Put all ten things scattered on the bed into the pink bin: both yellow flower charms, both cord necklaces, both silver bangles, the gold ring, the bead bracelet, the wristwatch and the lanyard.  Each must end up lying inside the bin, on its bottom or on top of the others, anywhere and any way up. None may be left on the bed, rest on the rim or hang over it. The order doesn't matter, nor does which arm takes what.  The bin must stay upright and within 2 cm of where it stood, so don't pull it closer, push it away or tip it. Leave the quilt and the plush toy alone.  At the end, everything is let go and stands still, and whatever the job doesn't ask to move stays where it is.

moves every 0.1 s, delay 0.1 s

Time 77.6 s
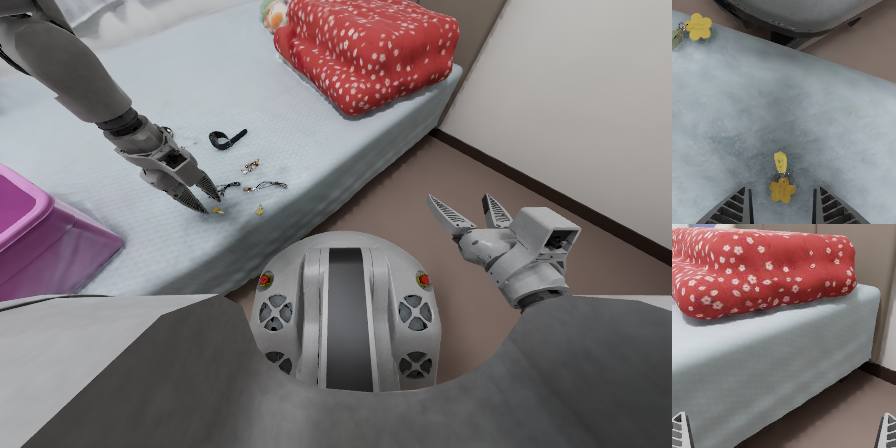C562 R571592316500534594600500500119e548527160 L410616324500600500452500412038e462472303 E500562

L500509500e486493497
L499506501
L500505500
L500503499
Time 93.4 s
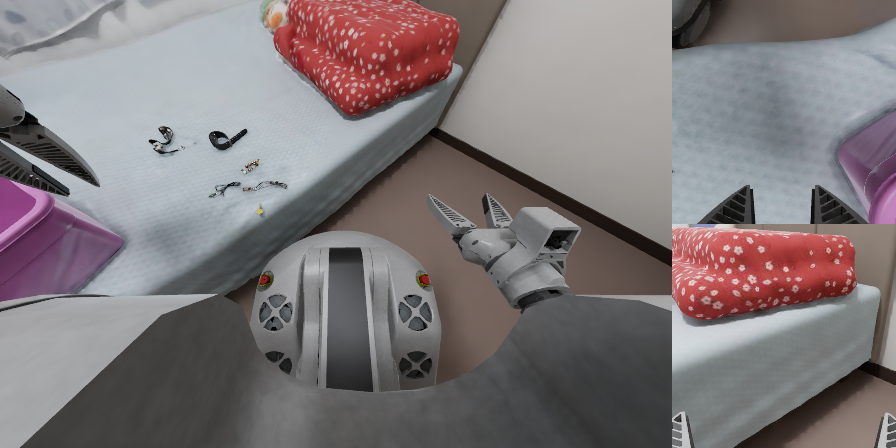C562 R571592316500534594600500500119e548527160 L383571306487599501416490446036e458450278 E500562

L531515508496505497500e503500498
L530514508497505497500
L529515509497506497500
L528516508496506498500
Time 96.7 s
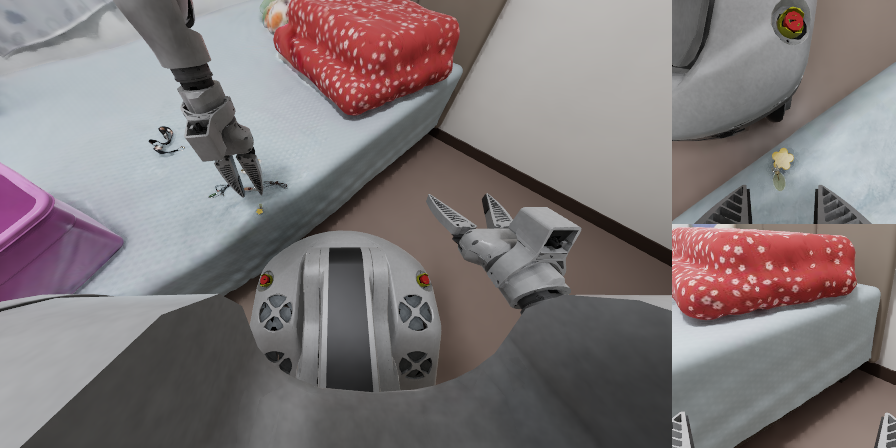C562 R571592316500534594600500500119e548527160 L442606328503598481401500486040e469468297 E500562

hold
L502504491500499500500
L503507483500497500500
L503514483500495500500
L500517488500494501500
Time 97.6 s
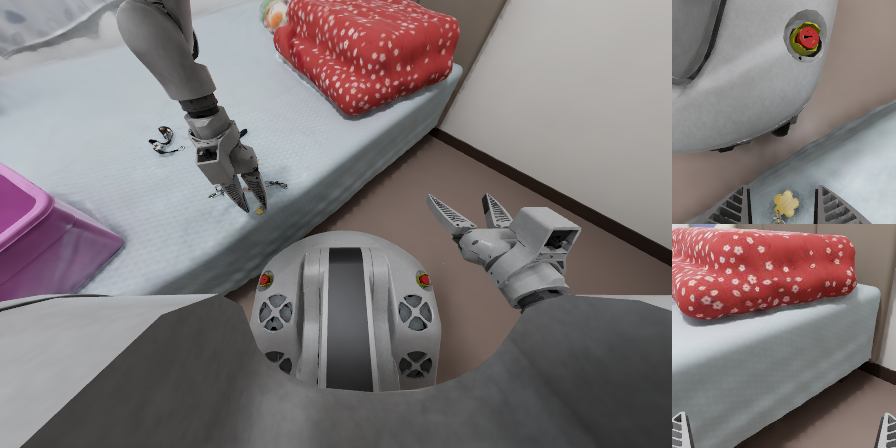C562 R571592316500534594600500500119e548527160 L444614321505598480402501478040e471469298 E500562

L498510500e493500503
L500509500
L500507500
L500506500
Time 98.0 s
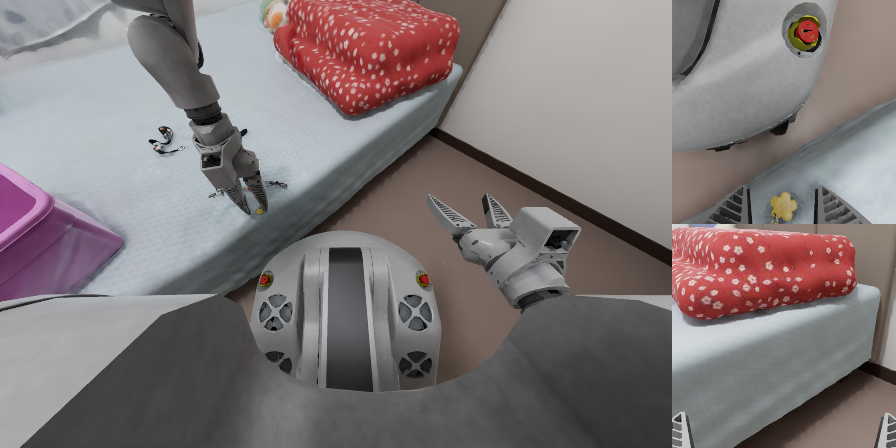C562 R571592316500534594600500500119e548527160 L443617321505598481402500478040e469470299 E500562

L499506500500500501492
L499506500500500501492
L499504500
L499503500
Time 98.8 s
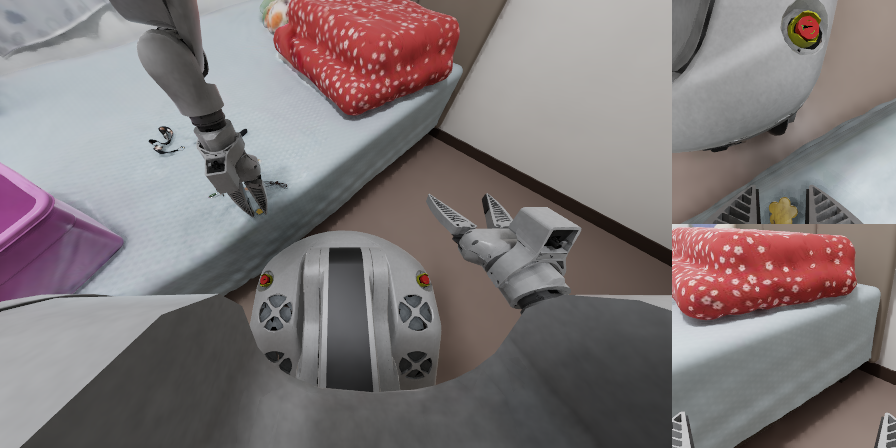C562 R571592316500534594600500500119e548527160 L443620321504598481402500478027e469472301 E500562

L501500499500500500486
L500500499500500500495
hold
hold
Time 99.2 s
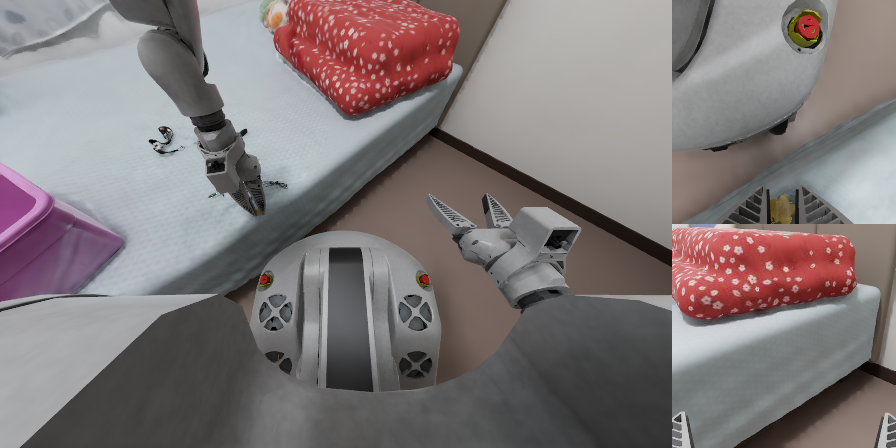C562 R571592316500534594600500500119e548527160 L443620321504598481402500478016e469471300 E500562

hold
L500500500500499500506
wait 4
L500494500
L500488499
L498476500
L496466500
L485469498501498501500
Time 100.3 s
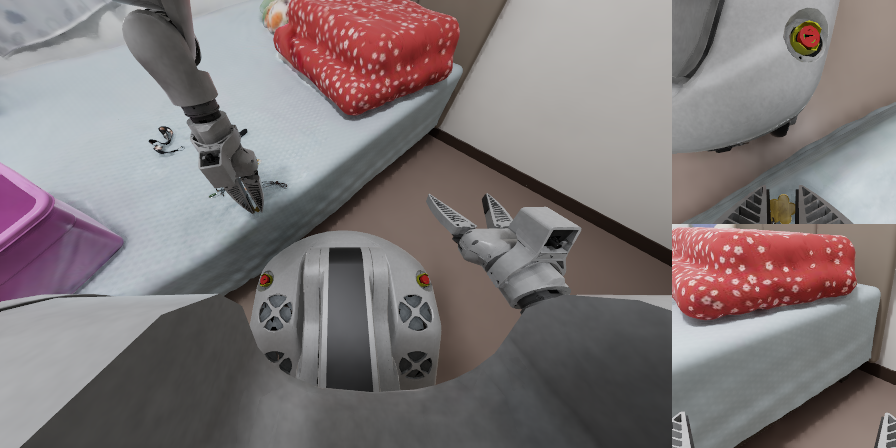C562 R571592316500534594600500500119e548527160 L443614320505598480403500477016e469468298 E500562

L476475496502496502500
L474479492502495502500
L474479491502495502500
L473479491502494501500
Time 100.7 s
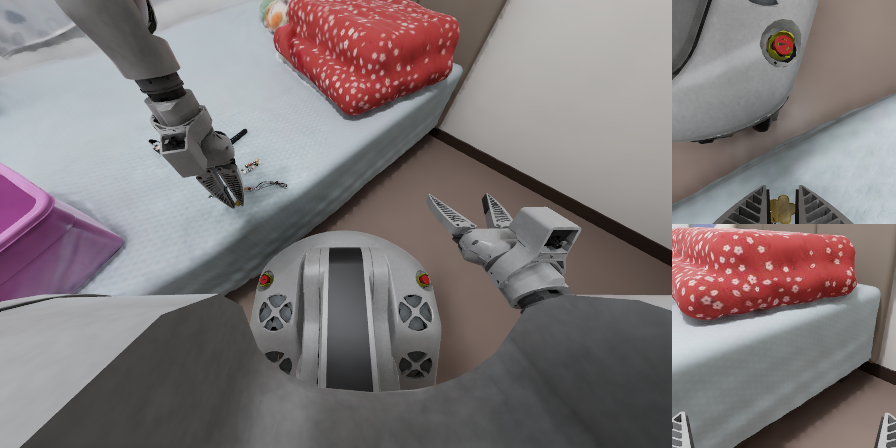C562 R571592316500534594600500500119e548527160 L434604318502598483404497472016e466462292 E500562

L474479491502494501500e484484485
L474480491502495502500
L473480491502495502500
L473480491502495502500
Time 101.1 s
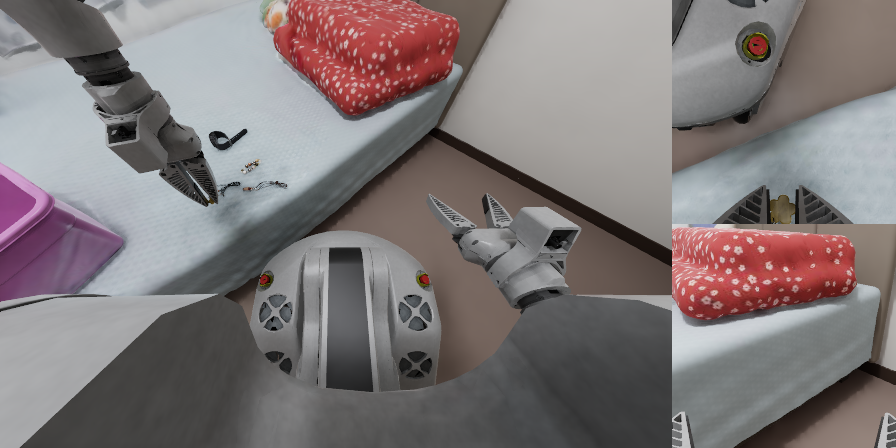C562 R571592316500534594600500500119e548527160 L422596314501599485407496464016e461456287 E500562

L473480490502495502500
L473480490502495502500
L473480491502495502500
L473480492502495502500
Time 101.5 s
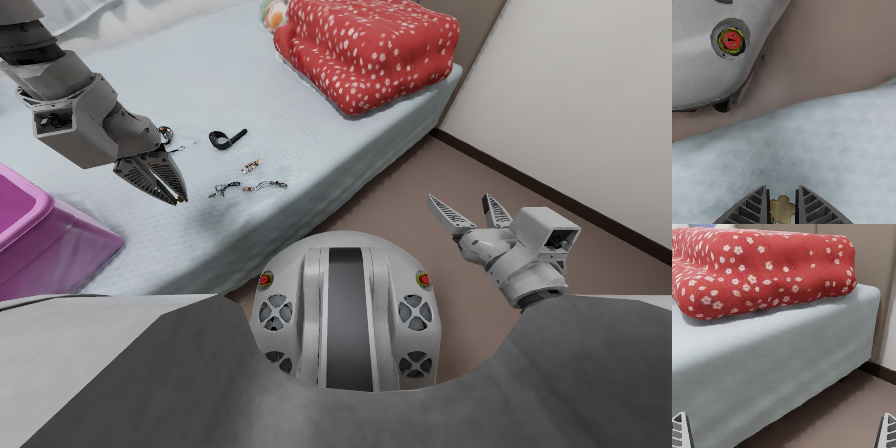C562 R571592316500534594600500500119e548527160 L411588310499599488410494456016e456452282 E500562

L472480493503495502500
L472481492503495502500
L472481492503495501500
L472481493502495501500
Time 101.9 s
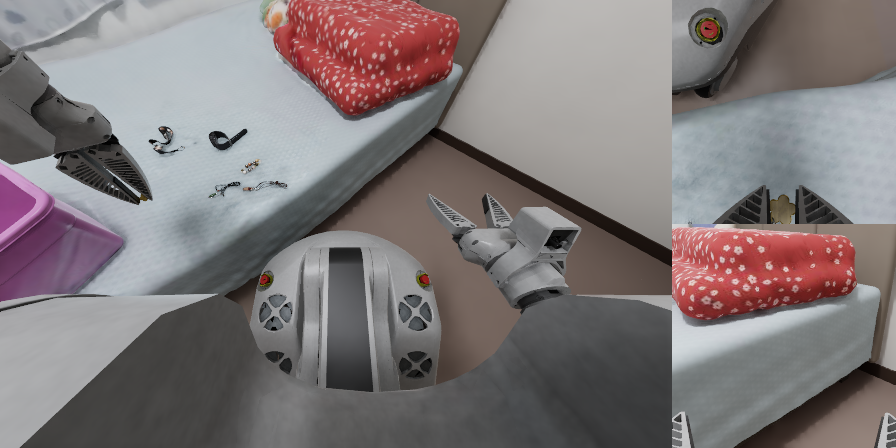C562 R571592316500534594600500500119e548527160 L399581306497600491414493449016e451449277 E500562

L472482493502495501500
L471483493503495502500
L471484493503495502500
L470484493503495501500
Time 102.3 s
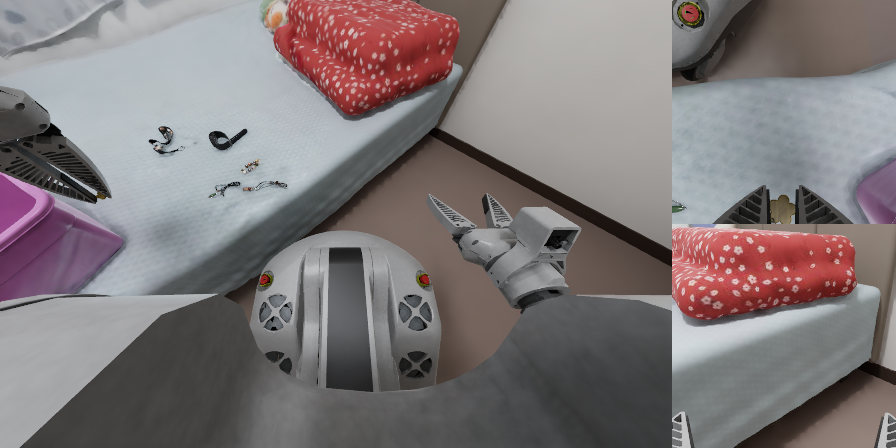C562 R571592316500534594600500500119e548527160 L387574302495600493418492443016e446447273 E500562

L470485492503495501500e489500499
L469486493502494501500e490502502
L467487493502494502500
L467492492502494502500
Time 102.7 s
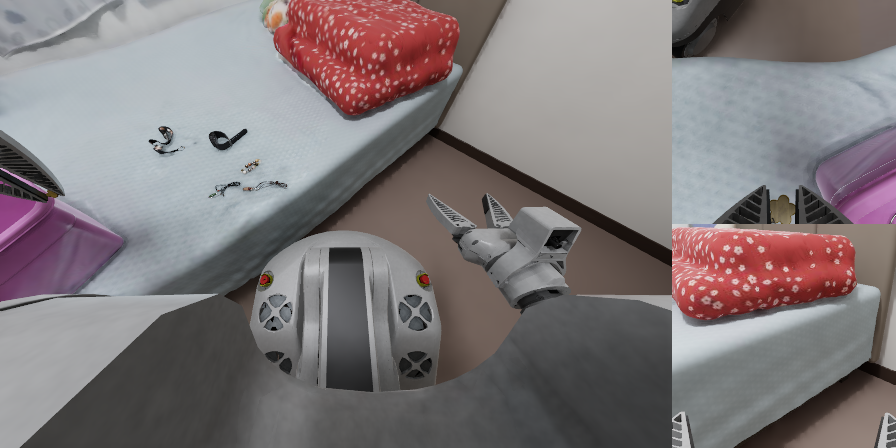C562 R571592316500534594600500500119e548527160 L374568299493600496424493436016e440447272 E500562

L467494493502495501500
L466498494502495501500
L466502494503494500500e481509510
L467507494502494500500e481512515
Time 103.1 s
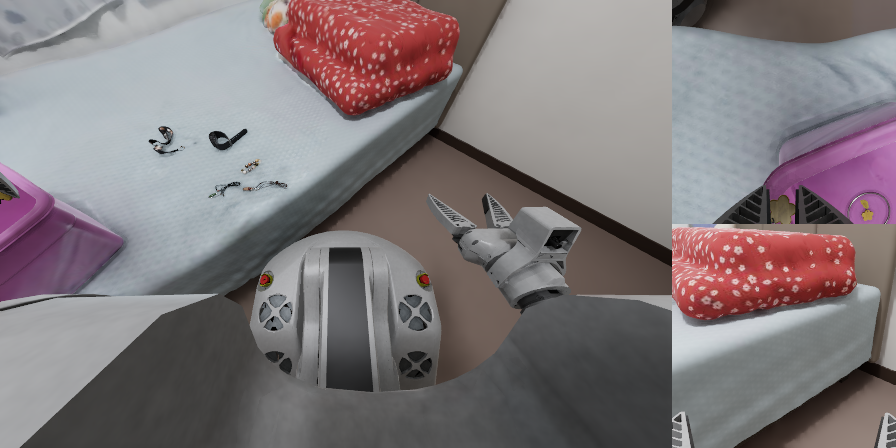C562 R571592316500534594600500500119e548527160 L360566295492600499429494429016e432449272 E500562

L466511496501495501500
L468517497501495501500
L469520497502495500500
L471523499502495500500
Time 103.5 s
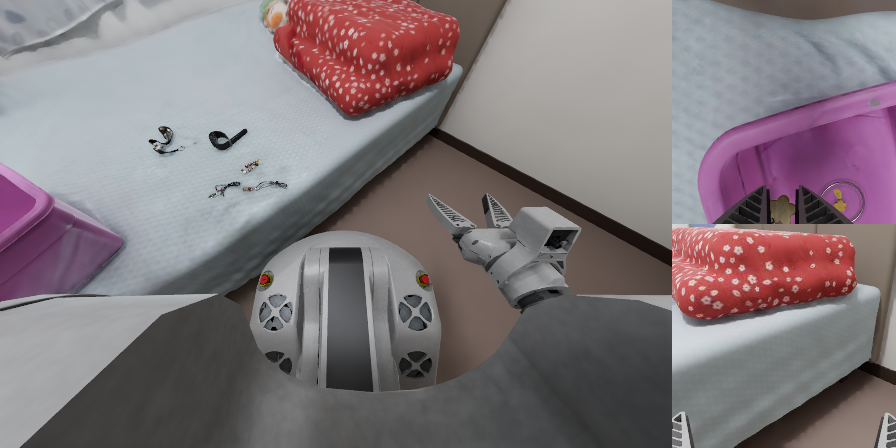C562 R571592316500534594600500500119e548527160 L347570293491600501435495424013e423454277 E500562

L473526500501495500500e478523518
L475527499500496500500e480525520
L500500500500500500500
L500500500500500500500
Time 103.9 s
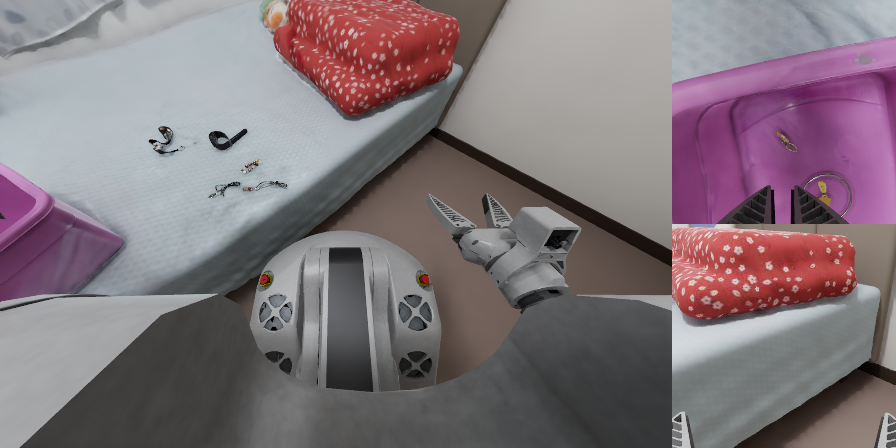C562 R571592316500534594600500500119e548527160 L338579293492600501440496420010e415461281 E500562

L496501501
L496504500
L498500501
L498500502
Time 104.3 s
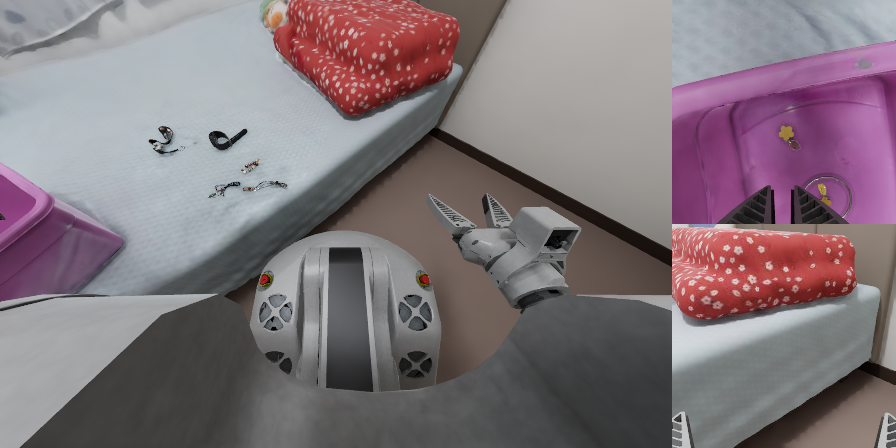C562 R571592316500534594600500500119e548527160 L338579292492600501440496420010e415461282 E500562

L498500501
hold
hold
hold
L509490503500505502526
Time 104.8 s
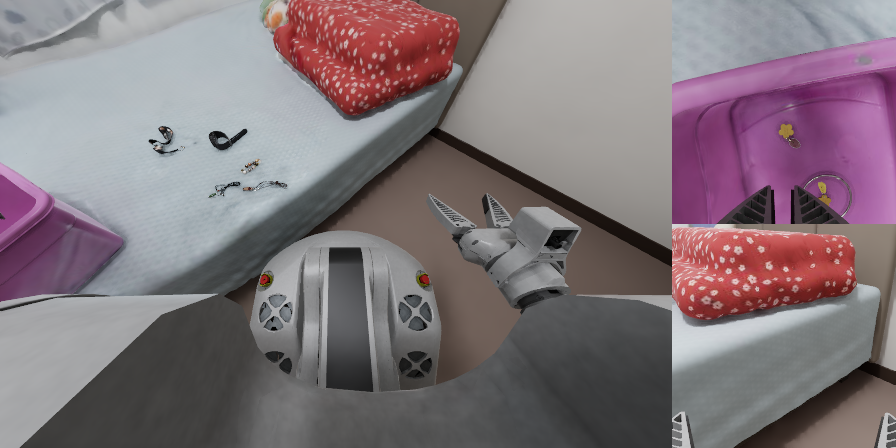C562 R571592316500534594600500500119e548527160 L338579293492600501440496420010e416461281 E500562

L518481506500511505526
L525473510500515507514
L528470511500517507500
L529475513500518506500
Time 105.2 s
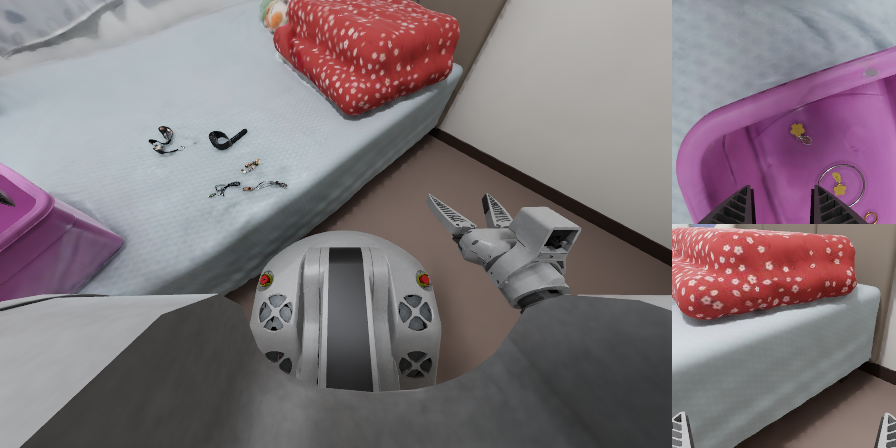C562 R571592316500534594600500500119e548527160 L346572296486599503429492431036e427453277 E500562

L528482515500518506500e541483483
L529490517500518505500e537489488
L530495518499519503500
L529501518499519502500
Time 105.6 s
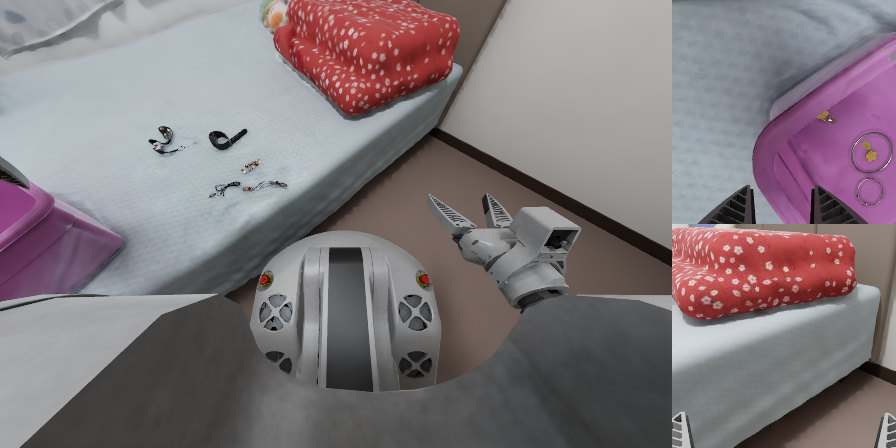C562 R571592316500534594600500500119e548527160 L358567302481598507414486451036e441446270 E500562

L529505519499518501500
L529508519499518500500e516499498
L527510519498518500500e514500501
L526513518498519500500
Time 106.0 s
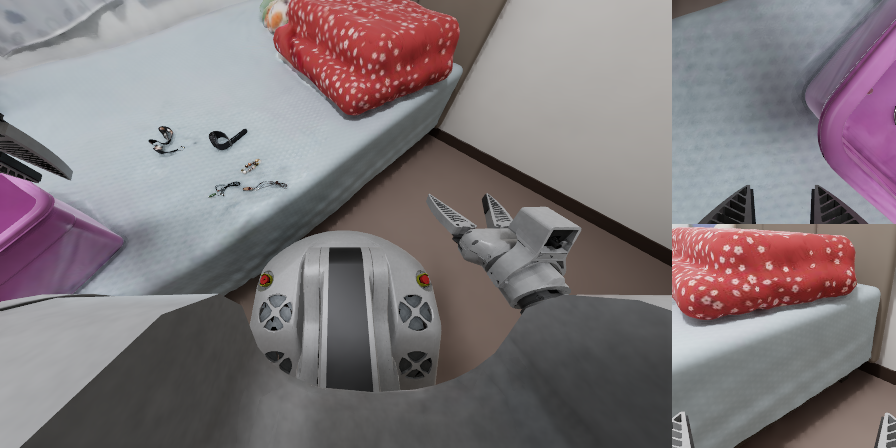C562 R571592316500534594600500500119e548527160 L369569311482598511404485476036e447445267 E500562

L526515517498518499500
L527517518498518498500e504503507
L526519518497518498500e505504511
L525520517497518499500
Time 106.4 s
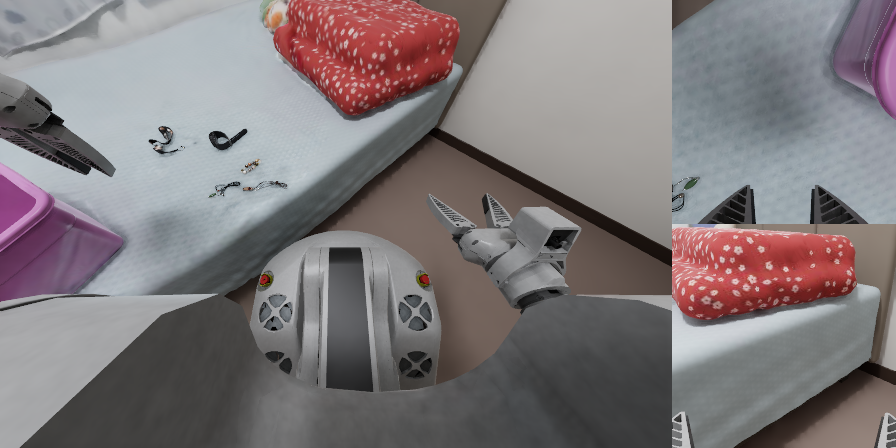C562 R571592316500534594600500500119e548527160 L380575319486598512401486502036e449445268 E500562

L525520517497517499500
L525521517497517498500
L524521517497517498500
L524521518497516499500e505509519
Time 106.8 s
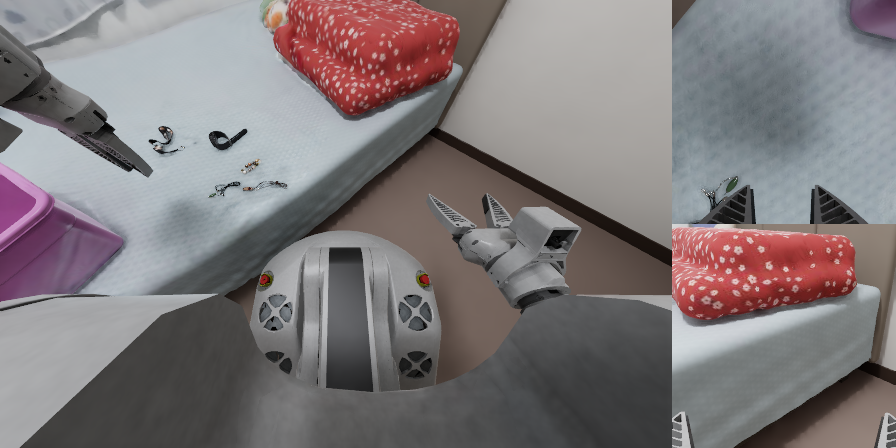C562 R571592316500534594600500500119e548527160 L390582326491599511405488527036e449447273 E500562

L524521518497515499500e508511522
L522521518497515499500
L522521518497515499500
L523522518496515499500
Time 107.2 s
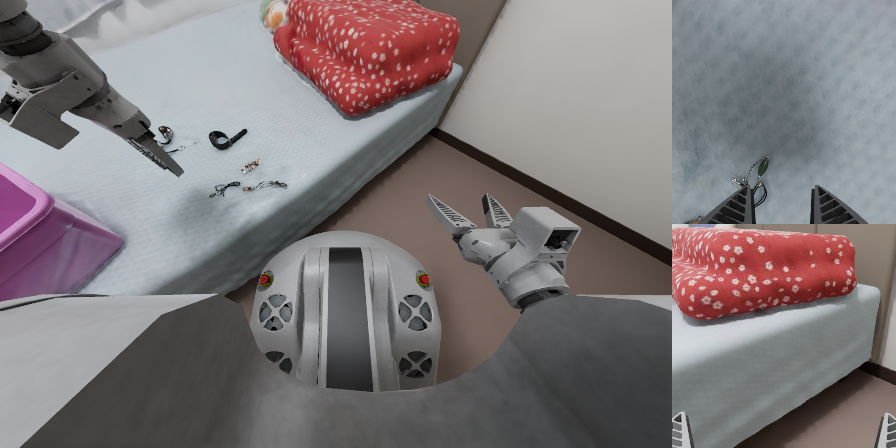C562 R571592316500534594600500500119e548527160 L399590334495599509412491548036e451451281 E500562

L522522518496515499500
L522522518496514499500e513519525
L520520517497513499500e516520524
L513514511498509500500
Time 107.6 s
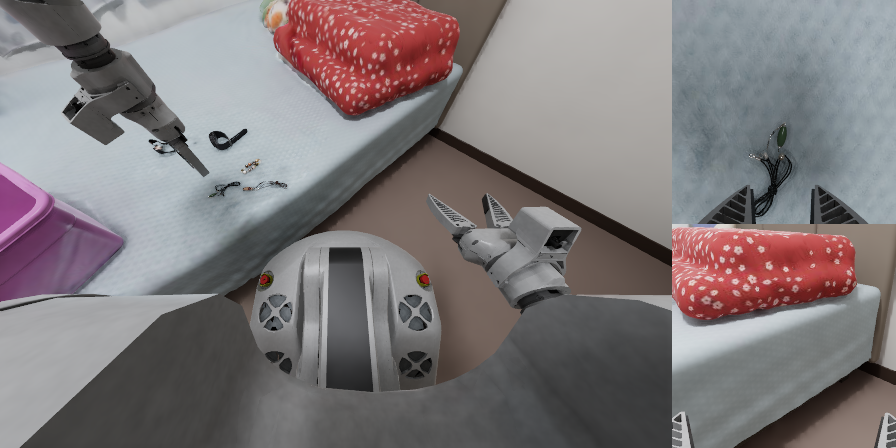C562 R571592316500534594600500500119e548527160 L408598342498600505424495564036e453457289 E500562

L510511508498507501500
L510510508498507500500
L510510508498507500500
L508509507498505500500e512512511
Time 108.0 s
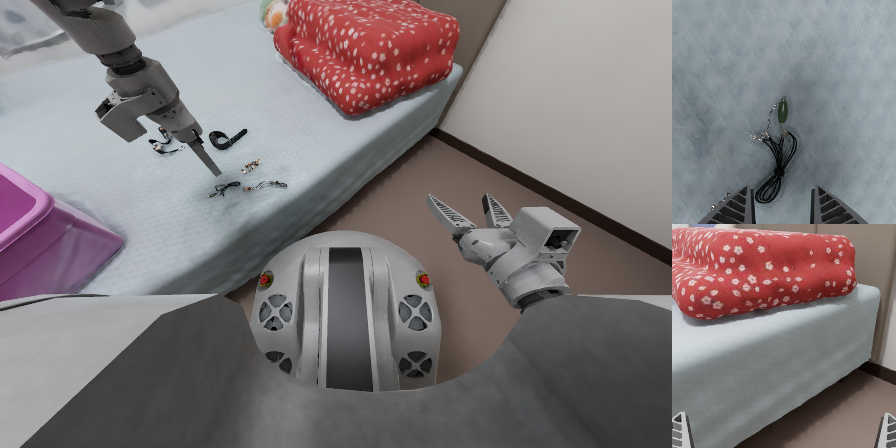C562 R571592316500534594600500500119e548527160 L413603346499600503431497572036e456462294 E500562

L507507505499504500500e512512510
L505506504499504500500
L504505503499503500500
L503504503
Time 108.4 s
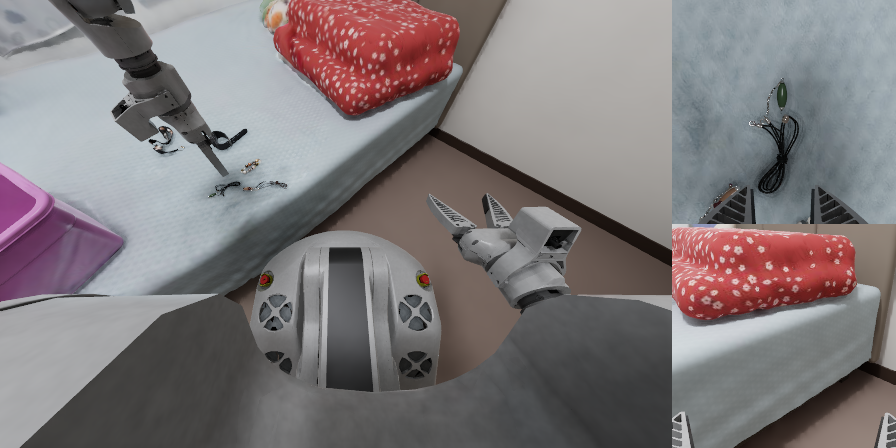C562 R571592316500534594600500500119e548527160 L415605349500600502435499576036e459465297 E500562

L504503502499503500500
L503503502499503500500
L504504503
L503503502499502500500
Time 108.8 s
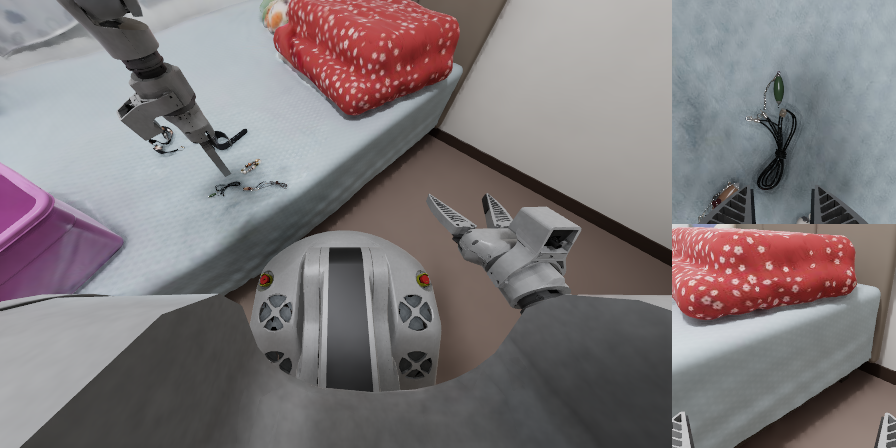C562 R571592316500534594600500500119e548527160 L417607350500600501437499577036e459466299 E500562

L502501501
Le505502501
hold
hold
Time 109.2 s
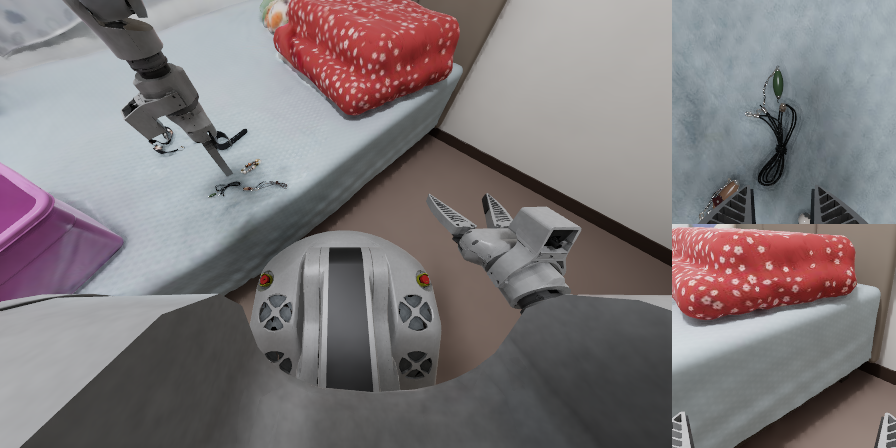C562 R571592316500534594600500500119e548527160 L417607350500600500438500578036e460467299 E500562

hold
hold
L494505494
L488508488500501500500
L487515488500502501500
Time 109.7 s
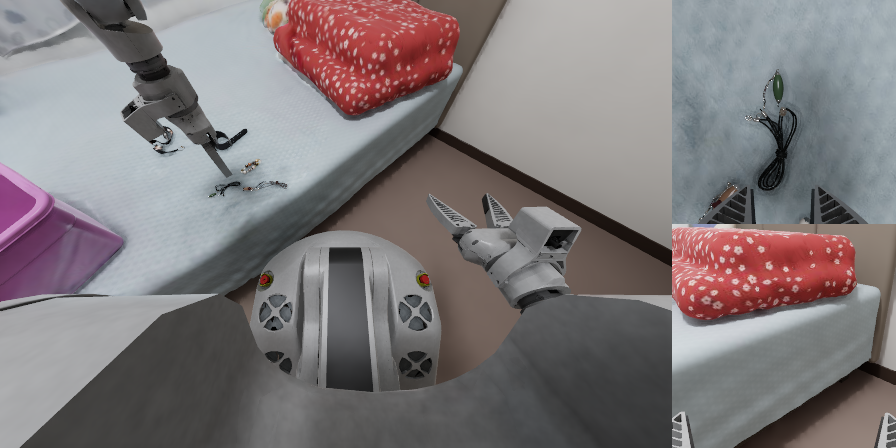C562 R571592316500534594600500500119e548527160 L416608349500600500438500579036e460468300 E500562

L492518492500502500500
L494518493
L496511496
L498509498e503507505
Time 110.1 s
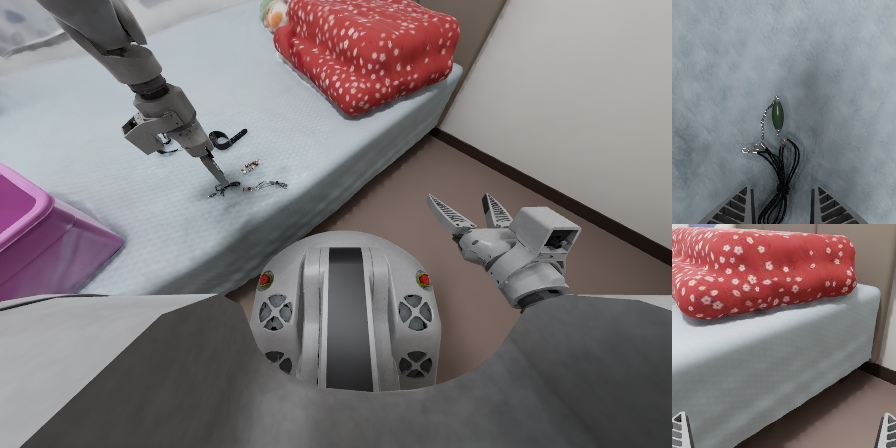C562 R571592316500534594600500500119e548527160 L413614346500600500440500580036e457469302 E500562

L499510499e505508506
L500510500
L499507500
L499506501
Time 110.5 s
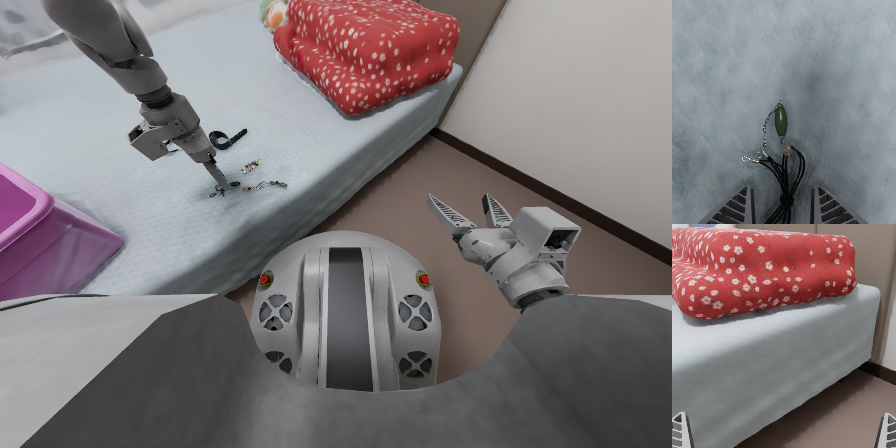C562 R571592316500534594600500500119e548527160 L413617345500600500440500580036e457472304 E500562

L499505502
L500505502
L500505502
L500505502501501500485
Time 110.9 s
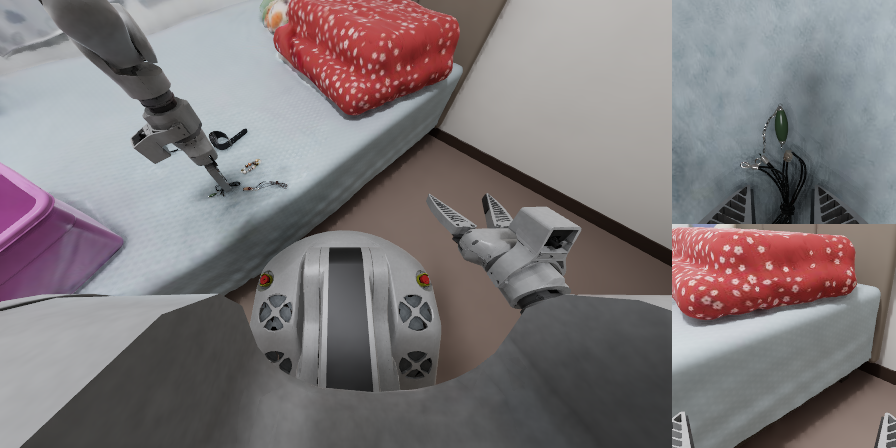C562 R571592316500534594600500500119e548527160 L412620345500600500440500580036e457473305 E500562

L500504502501501500485
L500503501500501500473
L500502500500500500481
L500501500500500500491
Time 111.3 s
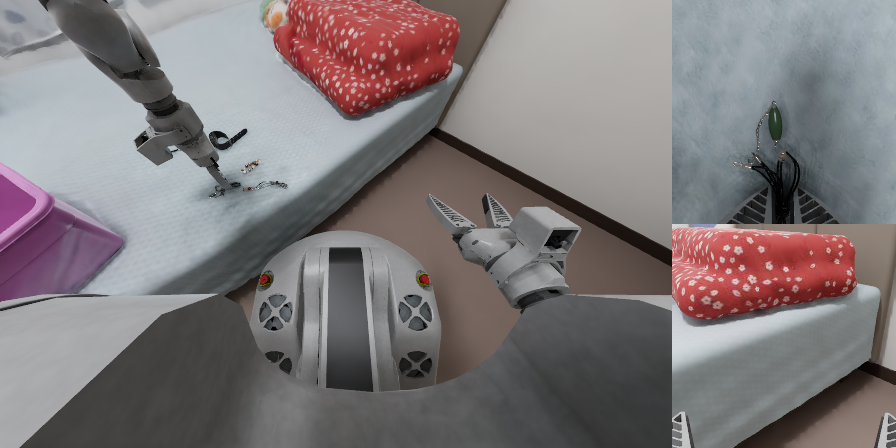C562 R571592316500534594600500500119e548527160 L412621345500600500440500580010e457474305 E500562

L500500500500500500491
L500500501500500500491
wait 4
L500494500
L500488500
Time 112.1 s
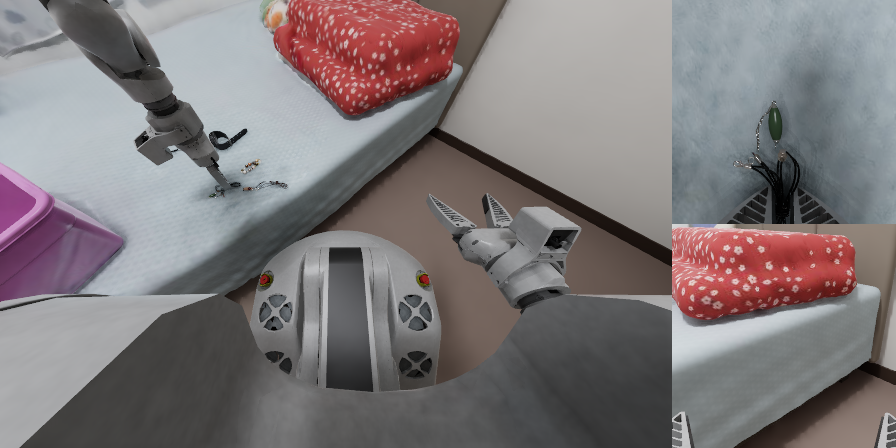C562 R571592316500534594600500500119e548527160 L412621346500600500440500580009e457473305 E500562

L498475499501499501493
L496465498500499501494
L483459489501492502494
L471458480502484504494
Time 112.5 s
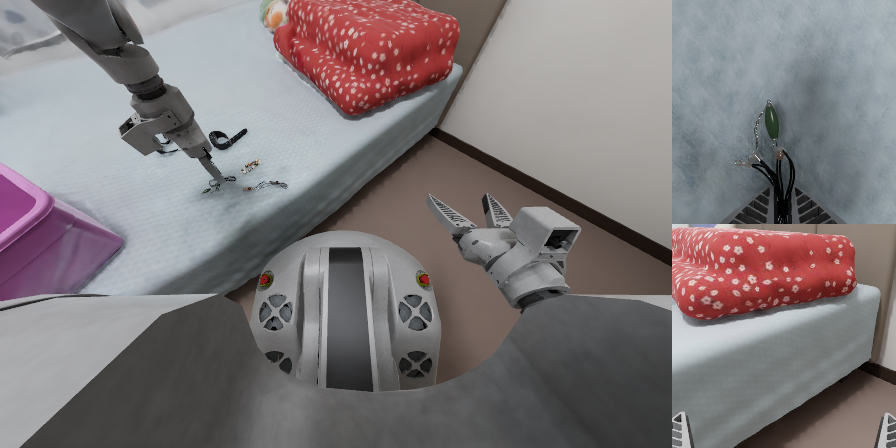C562 R571592316500534594600500500119e548527160 L411611344499600500438500579007e458468300 E500562

L469459474502481504494
L469459475503481504494
L468460475503481504494
L469461475502481503494
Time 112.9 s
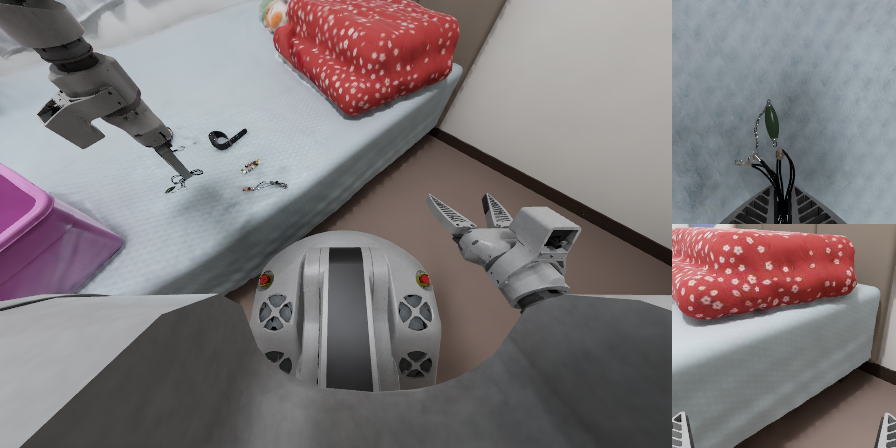C562 R571592316500534594600500500119e548527160 L398595334493600502420494560007e459459291 E500562

L469463476502481503494
L469464476501480503494e493485480
L472468478501481502494e489487482
L473471482502482501494
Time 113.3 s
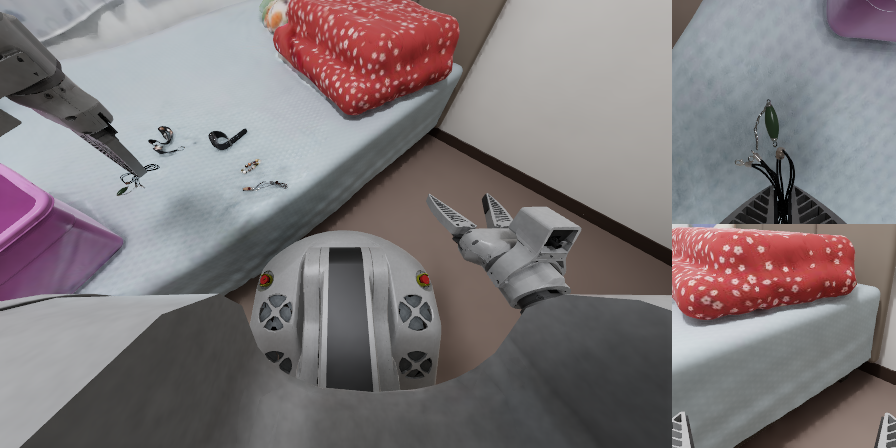C562 R571592316500534594600500500119e548527160 L386581324489599501407489536007e458454284 E500562

L475476483502484501494
L475479484501484501494
L475481485501484501494e486495494
L474484484502484501494e483495493
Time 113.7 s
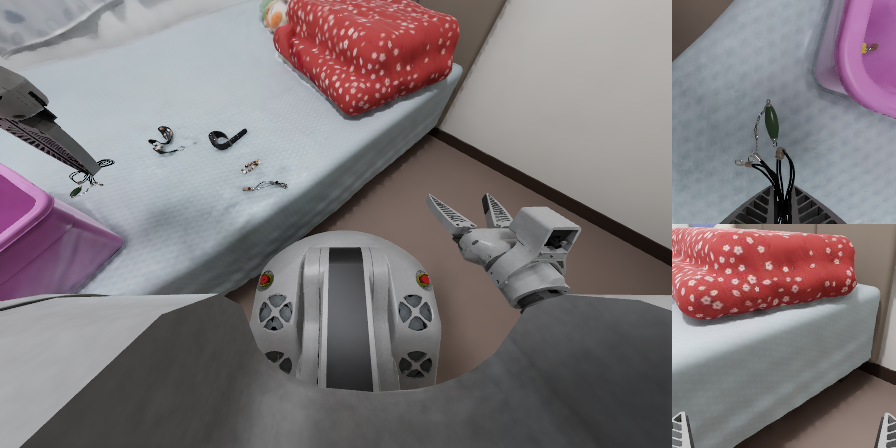C562 R571592316500534594600500500119e548527160 L375572316487599500402487513007e454452282 E500562

L472485484502483501494
L471487484502483501494
L472490484502483501494
L472492483501482501494
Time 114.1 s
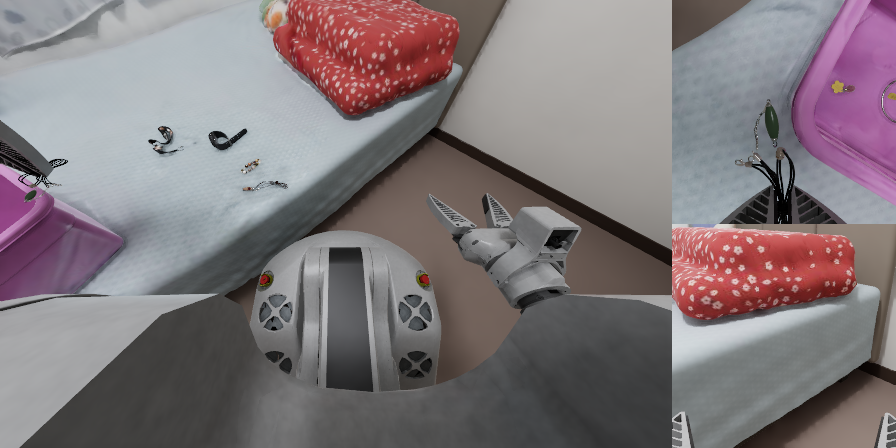C562 R571592316500534594600500500119e548527160 L364566310485599499402485489007e448452282 E500562

L470495484501482501494
L469498484501483501494e474506505
L469502484502483501494e472506503
L469505484502483500494
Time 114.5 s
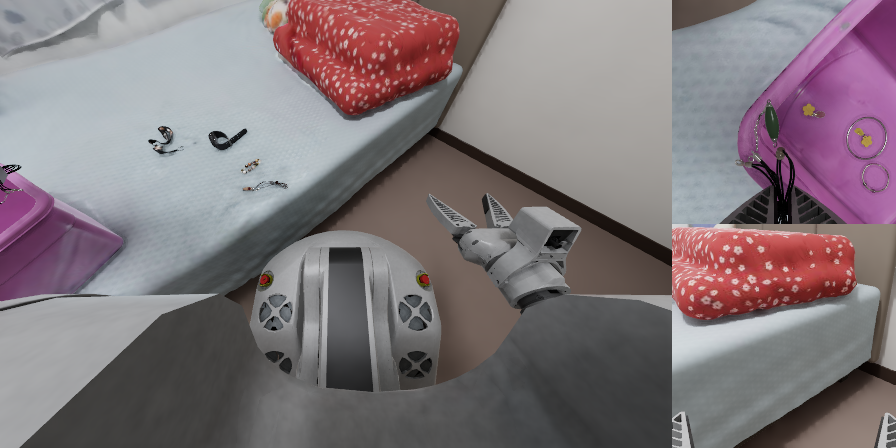C562 R571592316500534594600500500119e548527160 L351564303484599497408484465007e440455285 E500562

L470510484502484500494
L471514485502485500494
L473519486502486499494
L474523488502487499494
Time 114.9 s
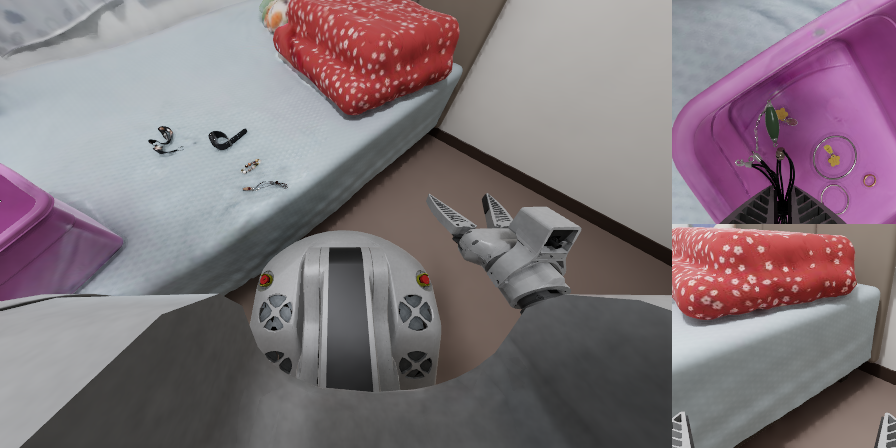C562 R571592316500534594600500500119e548527160 L339568298485599497418486445007e429460288 E500562

L477527489502488499494
L479529490503489498494
L481530491503489498494
L482531492502490499494
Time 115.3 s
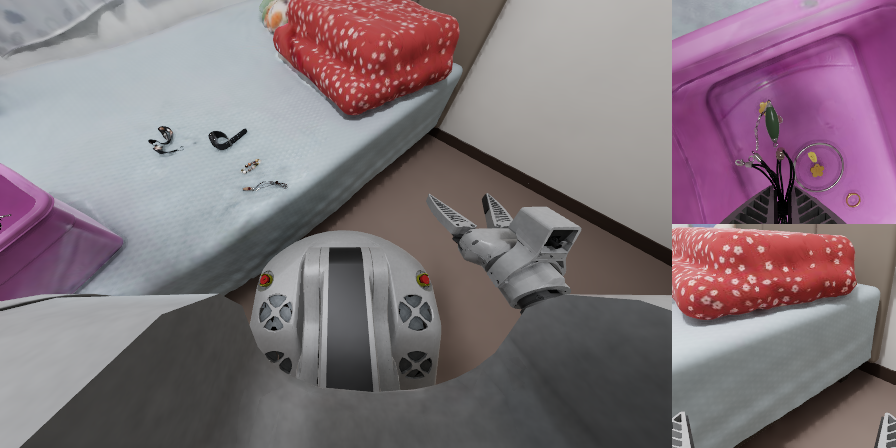C562 R571592316500534594600500500119e548527160 L330579295487599500428490432007e417468291 E500562

L484533492501491499494
L484533492501491499494
L485533492501491498494
L487534492501491498494e481534508
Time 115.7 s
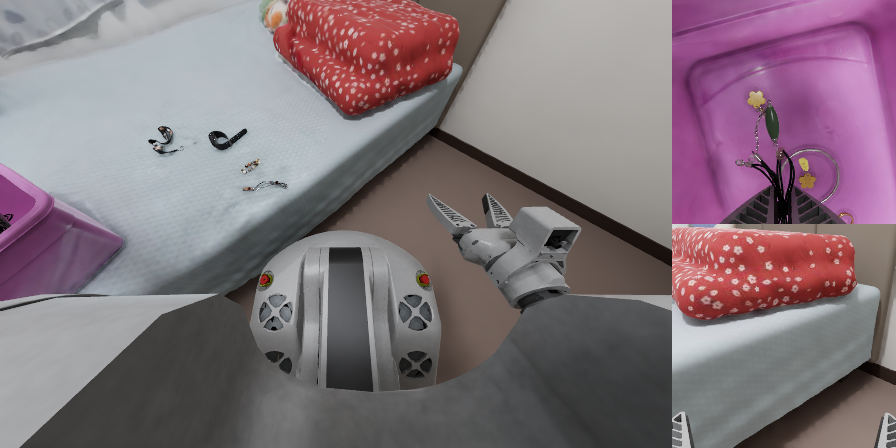C562 R571592316500534594600500500119e548527160 L324591293489599501437494423007e408478293 E500562

L490535492502491499494e484534508
L491533492501492499494
L494521494500495499494
L496518494500496499494
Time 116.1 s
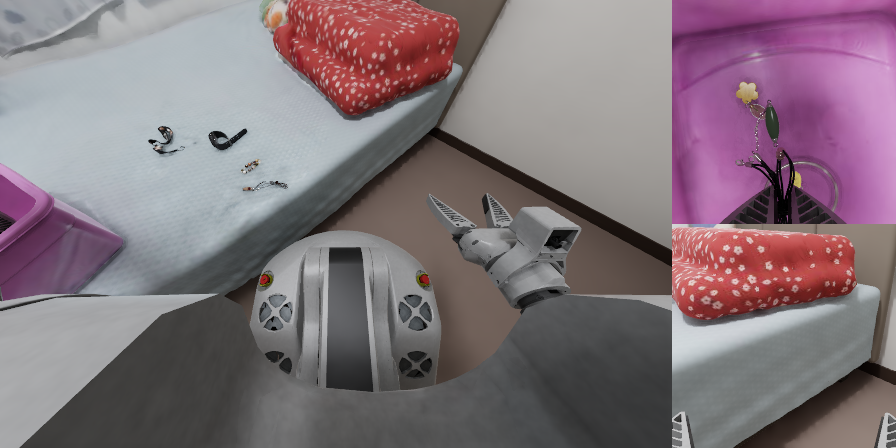C562 R571592316500534594600500500119e548527160 L320604292490599503446497416007e402489295 E500562

L496518497501496500494
L497517496501496500494
L497514497
L497509499501499500494
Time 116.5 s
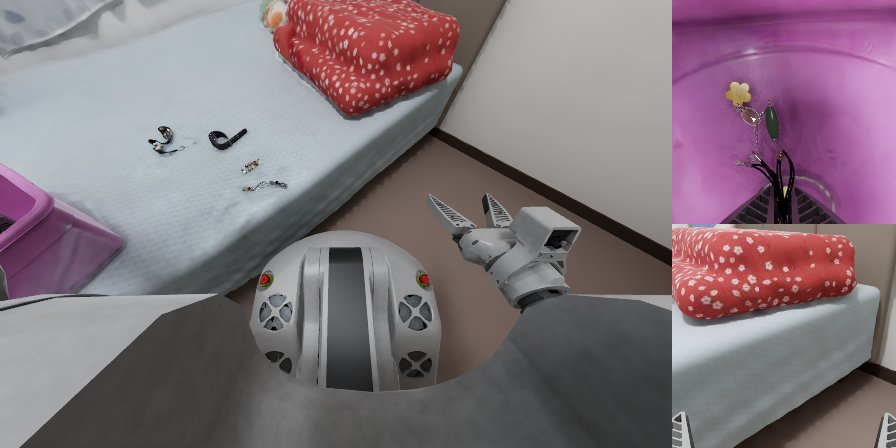C562 R571592316500534594600500500119e548527160 L319611290491600503451498413007e399494294 E500562

L497507500501498500494
L497506500
L498506498
L499506499501499500494
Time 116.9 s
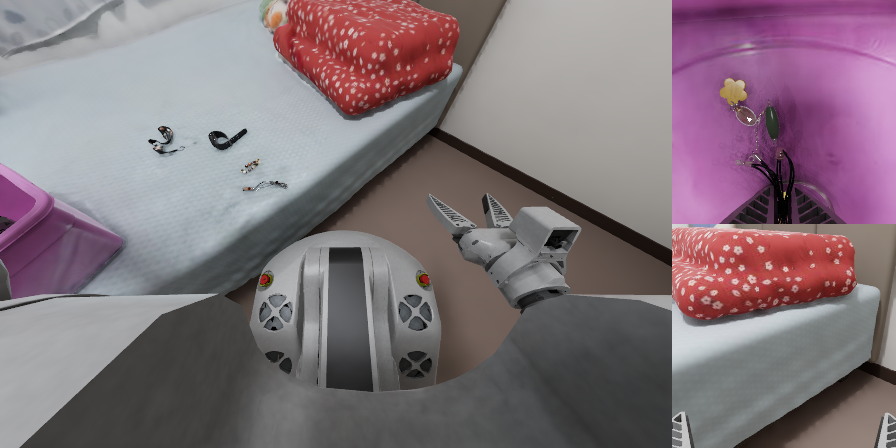C562 R571592316500534594600500500119e548527160 L319614290491600504452499412007e398496294 E500562

L498505500
L498505499501499500494
L499503500
L498502501500499501525e502504504
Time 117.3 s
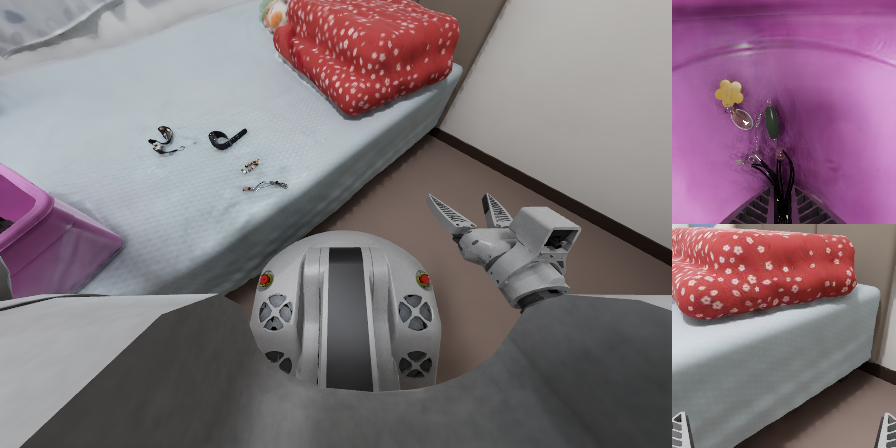C562 R571592316500534594600500500119e548527160 L318616289491600505454500411007e397497294 E500562

L499502501500500501525e502504504
L499501499500500500519
hold
hold
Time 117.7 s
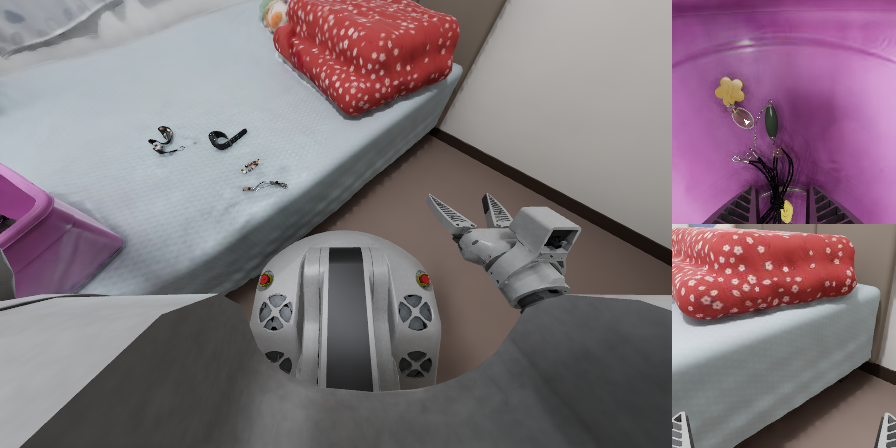C562 R570592316500534594600500500119e548527160 L318617290491599505454500411030e397498294 E500562

hold
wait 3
L501484504500500501500
L501469507500500502500
L506454513503500504500
